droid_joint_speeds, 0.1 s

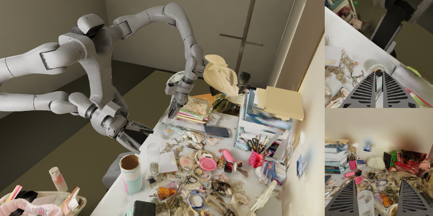R joints -167 -45 23 -162 40 -6 -37, 374 -267 241, 94 -1 -34, -1 -100 1, 119. L joints -31 29 138 -98 -36 -12 -61, 373 83 129, -32 -11 -94, -56 82 9, 16. Camera 649 -800 815, -29 77 -57, 94 35 0

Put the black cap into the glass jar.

[0.00, 0.00, 0.00, 0.00, 0.00, 0.00, 0.00, 0.01, 0.00, 0.00, 0.00, 0.00, 0.00, 0.00, 0.00, 0.92]
